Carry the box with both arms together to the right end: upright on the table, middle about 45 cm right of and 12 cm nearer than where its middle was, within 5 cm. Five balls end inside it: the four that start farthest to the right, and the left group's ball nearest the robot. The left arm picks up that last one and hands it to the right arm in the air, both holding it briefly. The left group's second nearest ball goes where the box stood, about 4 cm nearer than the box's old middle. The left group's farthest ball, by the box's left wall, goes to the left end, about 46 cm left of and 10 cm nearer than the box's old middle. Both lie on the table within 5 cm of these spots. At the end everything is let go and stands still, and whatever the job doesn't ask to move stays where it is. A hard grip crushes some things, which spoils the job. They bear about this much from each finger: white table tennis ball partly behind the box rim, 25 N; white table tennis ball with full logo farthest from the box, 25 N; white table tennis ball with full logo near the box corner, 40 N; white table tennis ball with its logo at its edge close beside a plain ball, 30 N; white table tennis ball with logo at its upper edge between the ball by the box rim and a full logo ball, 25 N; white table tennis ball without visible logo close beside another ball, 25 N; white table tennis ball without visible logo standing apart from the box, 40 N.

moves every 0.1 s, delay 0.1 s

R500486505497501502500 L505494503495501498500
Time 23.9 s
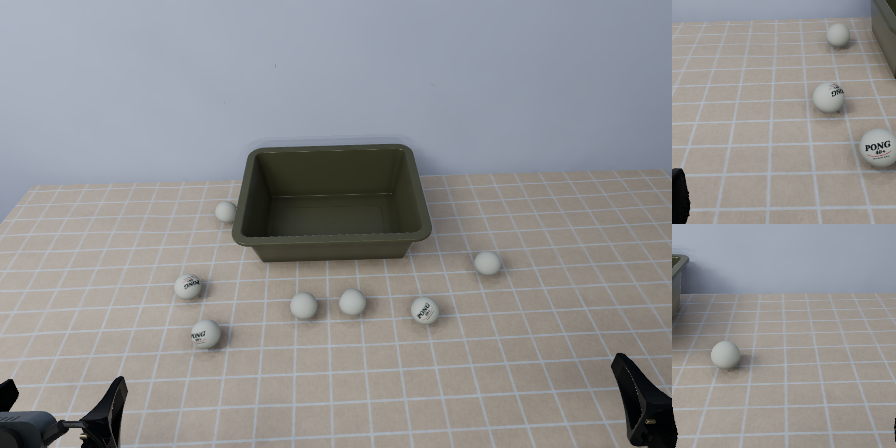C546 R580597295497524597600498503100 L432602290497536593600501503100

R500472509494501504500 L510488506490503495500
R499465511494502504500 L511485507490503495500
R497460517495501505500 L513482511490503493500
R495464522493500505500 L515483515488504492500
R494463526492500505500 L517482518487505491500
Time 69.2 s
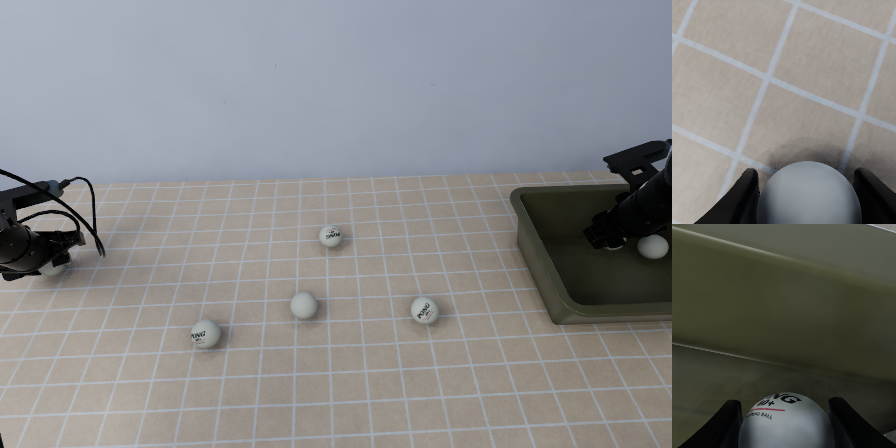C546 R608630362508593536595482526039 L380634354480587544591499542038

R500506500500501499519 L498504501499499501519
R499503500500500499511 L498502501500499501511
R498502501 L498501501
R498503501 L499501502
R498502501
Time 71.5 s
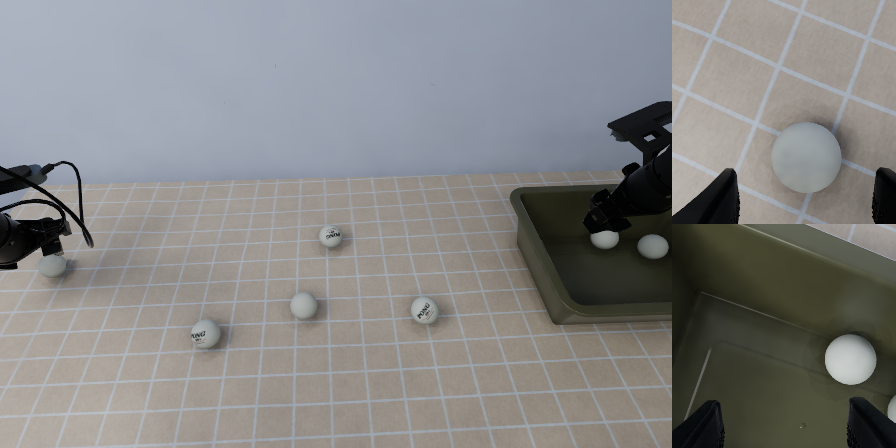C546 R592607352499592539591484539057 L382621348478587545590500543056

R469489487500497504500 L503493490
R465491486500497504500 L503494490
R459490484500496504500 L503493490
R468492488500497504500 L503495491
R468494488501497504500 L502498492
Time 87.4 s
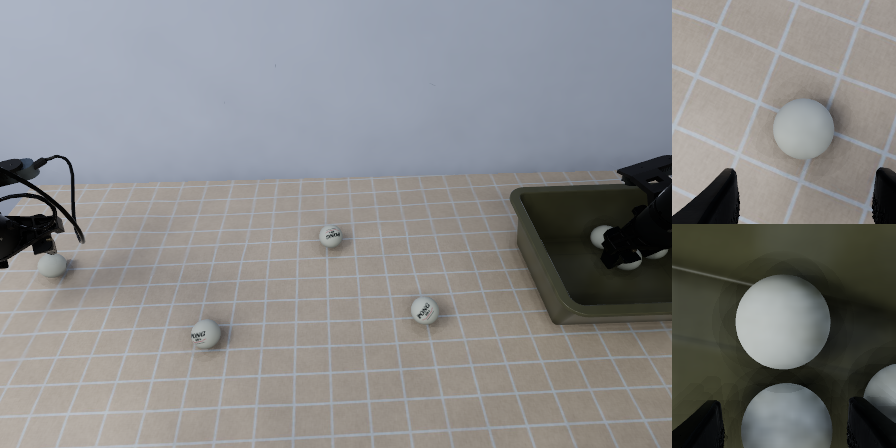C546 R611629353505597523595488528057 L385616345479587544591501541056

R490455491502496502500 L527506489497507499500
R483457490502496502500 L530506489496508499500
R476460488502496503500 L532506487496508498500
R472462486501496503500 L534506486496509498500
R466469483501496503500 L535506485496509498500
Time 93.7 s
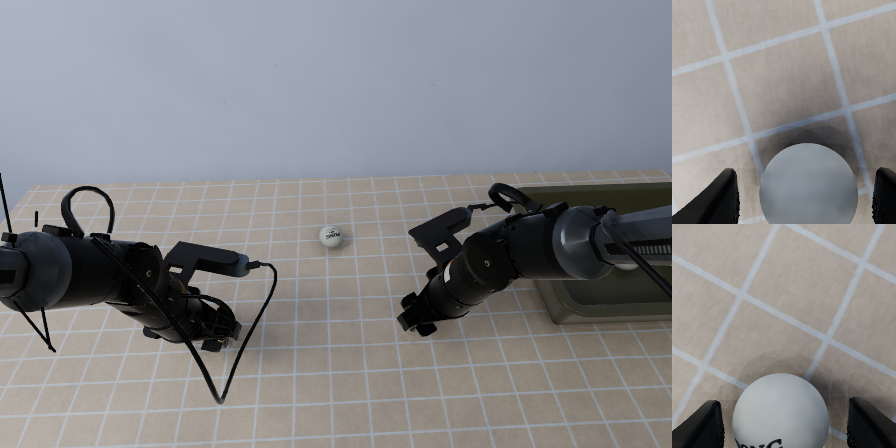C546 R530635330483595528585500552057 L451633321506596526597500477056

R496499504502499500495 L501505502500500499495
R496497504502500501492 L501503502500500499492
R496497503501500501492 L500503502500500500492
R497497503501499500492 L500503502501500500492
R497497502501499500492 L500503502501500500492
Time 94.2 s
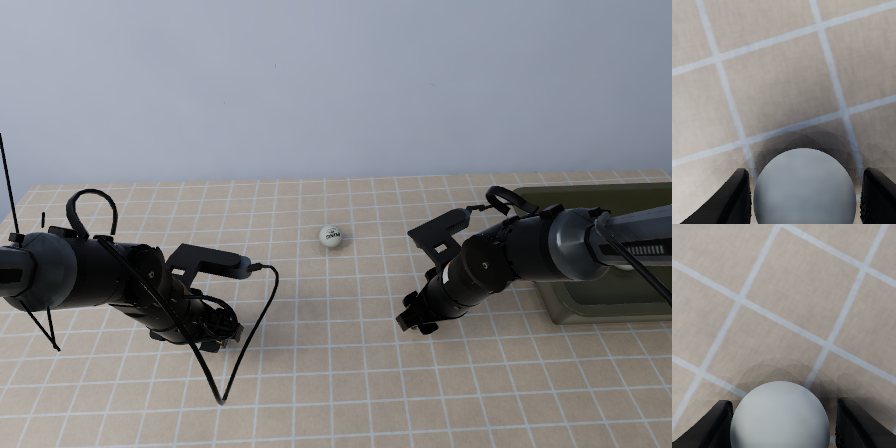C546 R530635331483594529585500552044 L452634321507596526597500476043

R497498501501500500492 L500502502501500500492
R498499500500500500492 L500501501500500500492
R499499500500500500492 L500501501500500500492
R499499500500499500495 L500501500500500500495
R500500500500500500495 L500501500500500500495
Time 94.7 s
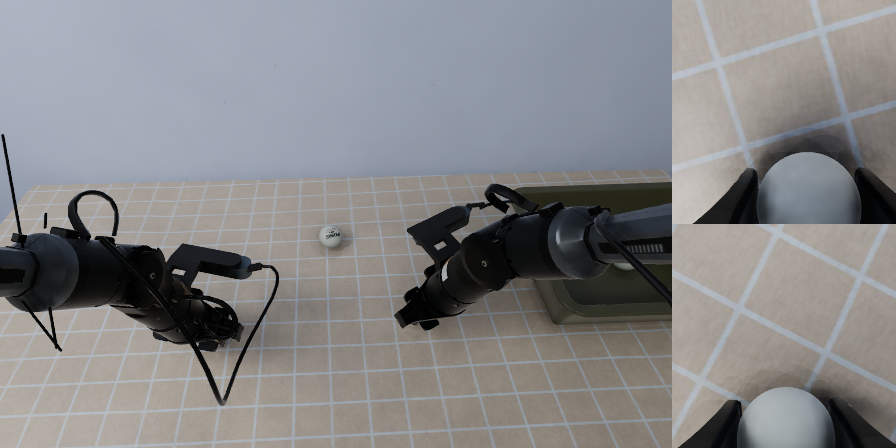C546 R529634332482594529586500552039 L452634322507596527597500476039

R500500499500500500506 L500501500500500500506
hold
hold
hold
R501489498 L501492500498498497500
R503479496500502499500 L502484500496497494500
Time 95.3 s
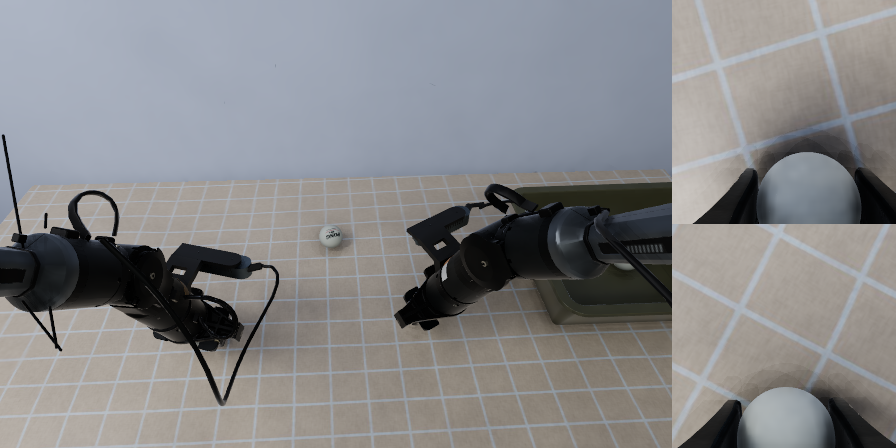C546 R529634331482594529586500552039 L452634322507596527597499476039

R510461493500505499500 L512470499492494489500
R515447492501507499500 L521457502491492486500
R528442494501508499500 L534451504491491483500
R538444496501509498500 L541453503490490481500
R546457500500509498500 L541460502490490483500
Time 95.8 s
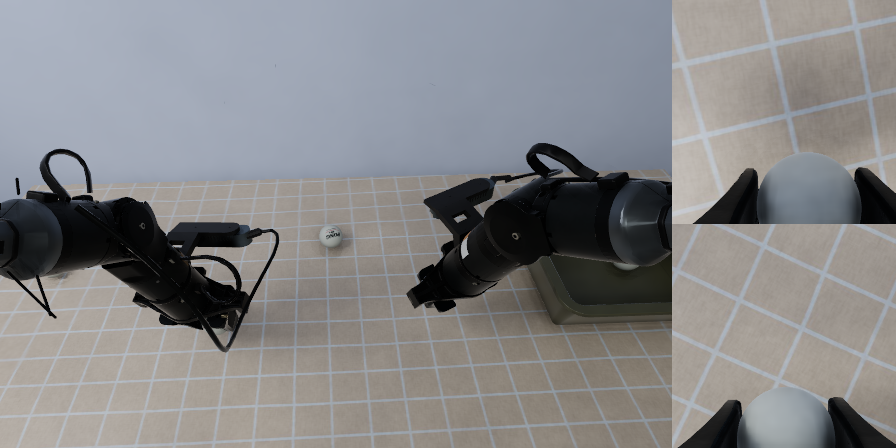C546 R534617329485594531589499546039 L459624322520597517597482486039

R547469502500507498500 L539465501491491484500
R545476504500506498500 L537470500492493486500
R530485502500504499500 L526479499494495490500
R530488503500504499500 L527481499494496491500
R535490505500505500500 L530480500494495490500
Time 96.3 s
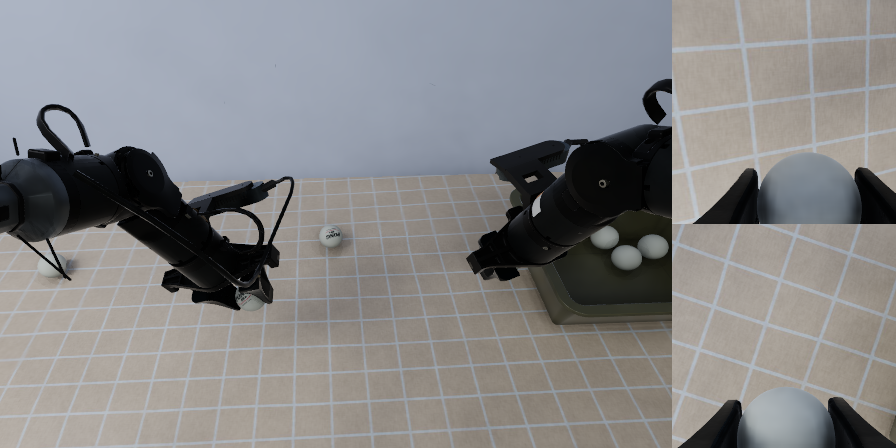C546 R551606331491594533593496538039 L472614324537593510593463501039

R543489507500506500500 L535476500493495488500
R531491505500504500500 L526480500495496490500
R531493505501504500500 L527480499494496490500
R535494506501504500500 L530480500494495490500
R543495508501505499500 L536477500493495488500
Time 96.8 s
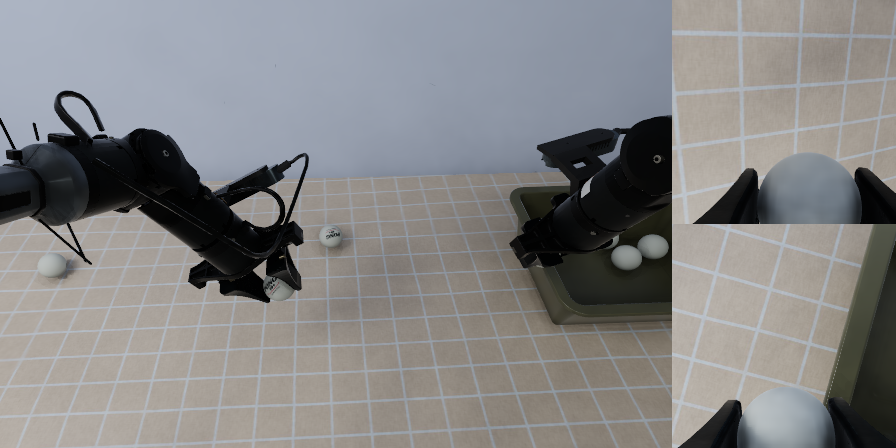C546 R565604334494594534595495531039 L483609324548588506587452511039

R531495506501504500500 L528480499495496490500
R531497506500504500500 L528480499494496490500
R535498506500505500500 L531479499494496489500
R542499508500506500500 L536477500493495488500
R531501505499504500500 L527480499495497490500
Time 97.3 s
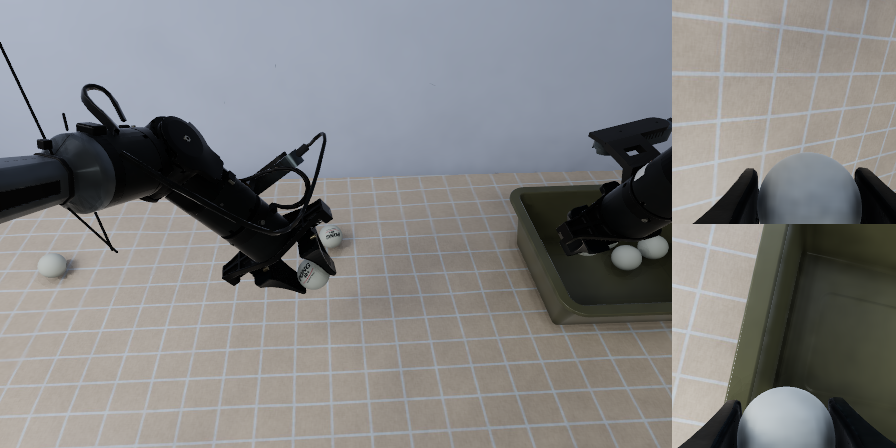C546 R580603337497593536597493525039 L495604325559581503578442523039

R531503505499504500500 L528479499494497490500
R535505506499504500500 L530478499494496489500
R542505508500505500500 L536475498493495487500
R531504506500504500500 L527479498495497490500
R530507507500504500500 L528478499495497490500
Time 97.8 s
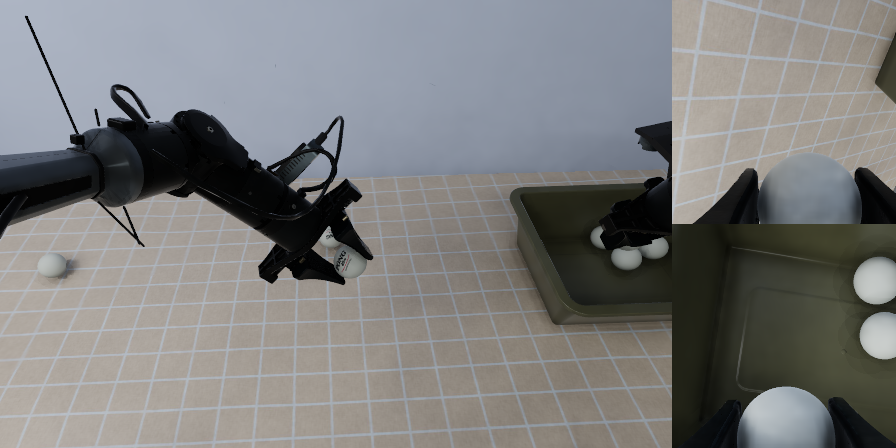C546 R594604339500594535598493519039 L506599326569573501568435534039

R534510508501505500500 L530477500495496489500
R541513510501506499500 L536474500494495487500
R531509508502504499500 L527478500496496490500
R528514509502504499500 L528477500496496490500
R528521509502505500500 L530476501495495489500
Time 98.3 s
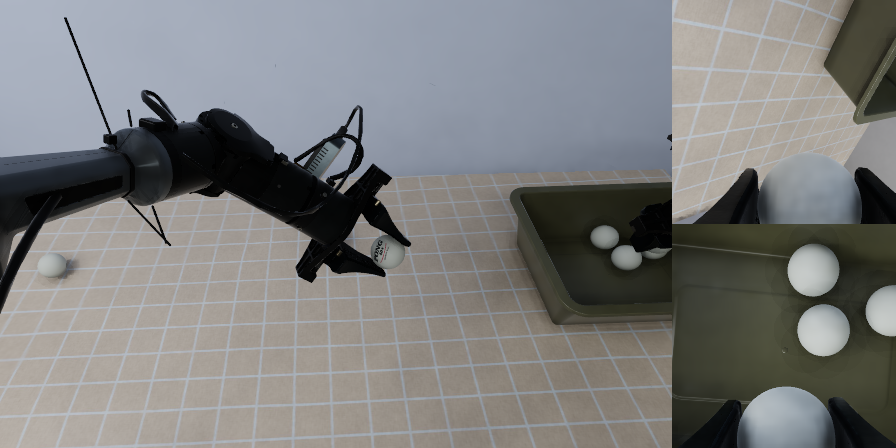C546 R605609342503594534599492515039 L515595326576565499559431543039

R533527510502506500500 L536473501494495487500
R525519507502505500500 L527477501496496489500
R519523506502505499500 L529475501495496488500
R516530505502505499500 L533473502494495487500
R515533504502506499500 L535472501494495487500
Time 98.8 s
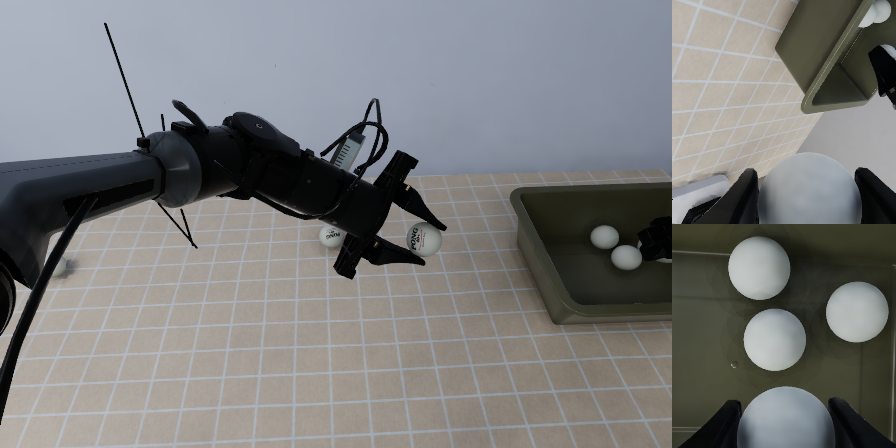C546 R614619345506593535599490509039 L528590327585553501544429554039

R511530501501505500500 L534472500495495487500
R507521500501504500500 L530473500495495488500
R505515499501504500500 L526475499496496489500
R504513499500504501500 L522476499497497491500
R503511499500503501500 L518478499498498492500
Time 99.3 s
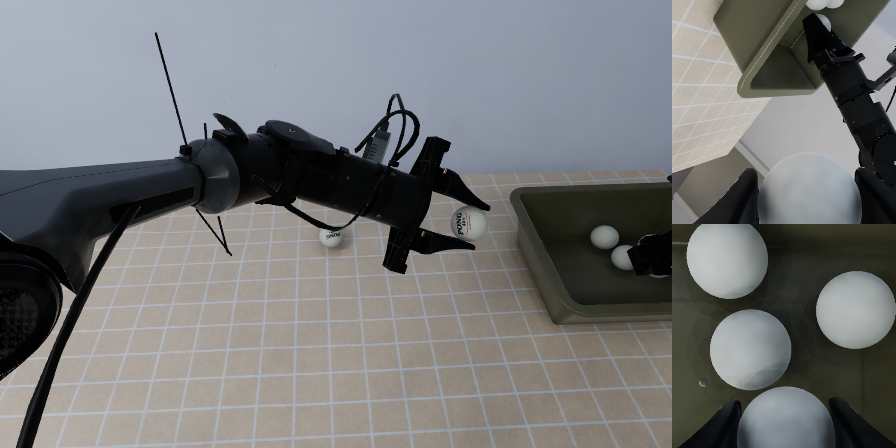C546 R616628345508593536599489505039 L539585328590542505530428563039

R503510498 L516479499499499493500
R503509498 L513481499499499493500
R502509498501503500500 L512482498499499494500
R502509498500503500500 L512481498499499494500
R502509498 L512481498500500494500
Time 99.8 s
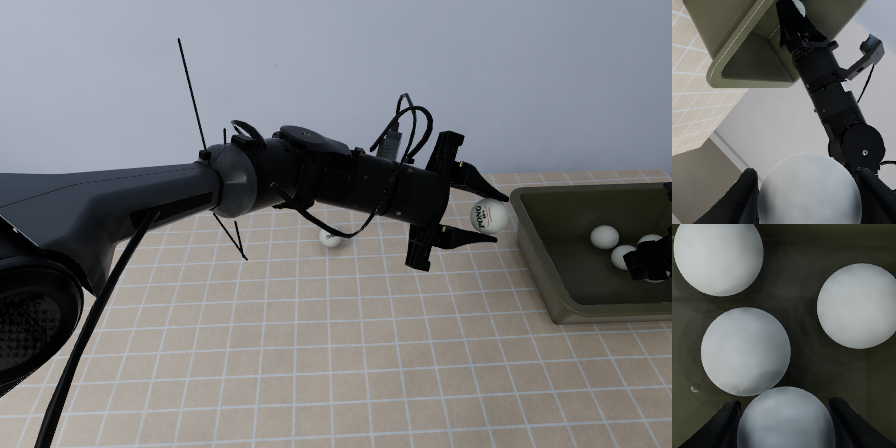C546 R617631345509593536599489503039 L543584329592538507524429567039

R501508498 L511481498500500495500
R501506498500501500519 L508483497501501496500
R501504498500501500519 L505484497501501497500
R500503498500501500511 L503485497501501497500
R500503498 L503485497501501497500
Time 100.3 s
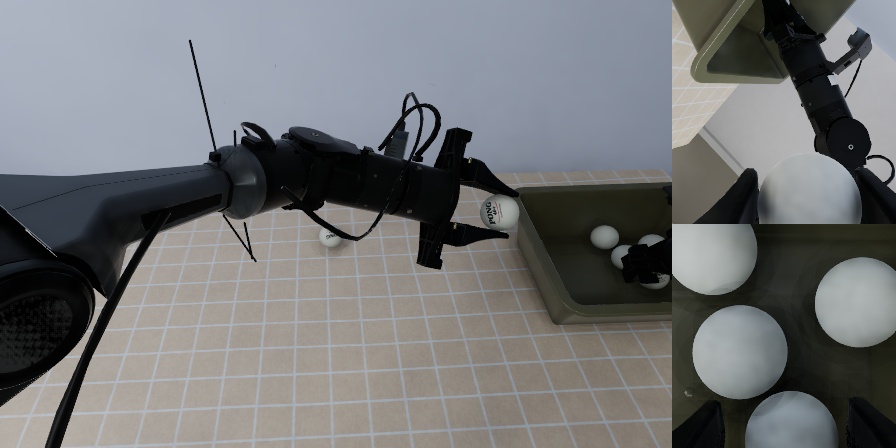C546 R617632345509593536599490502057 L545583329593536507522430568039

R500503498 L503485496502501497500
R501502499 L503485496502501497500
L503487497502501497500
L502488497502501498500
L501491498
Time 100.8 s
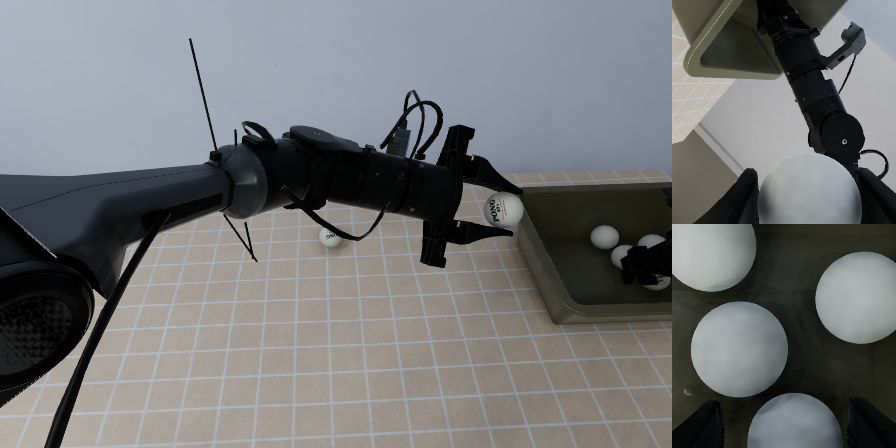C546 R617632345509593536599490501057 L546581329594535507521429568039

L500495498
L500499498
hold
hold
R499489497502499503500
R498478493503498506500
